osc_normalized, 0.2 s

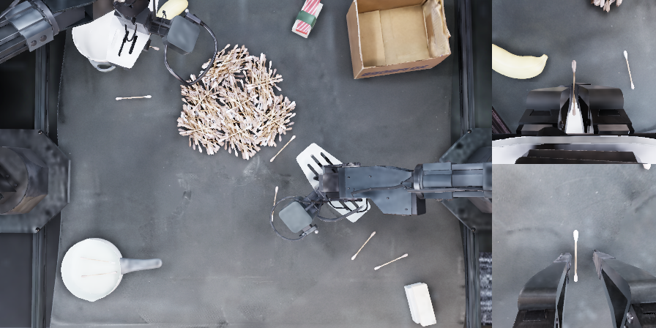R 0 -143 16, 1 1 -100, 76 65 2, 22. L 257 209 81, -3 2 -100, -95 31 4, 1. Camera -9 7 858, 5 1 -100, 0 -100 -1

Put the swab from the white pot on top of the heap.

[0.000, 0.000, 0.000, 0.000, 0.000, 0.000, 0.30, -0.070, -0.353, -0.003, 0.009, -0.002, 0.050, 1.00]
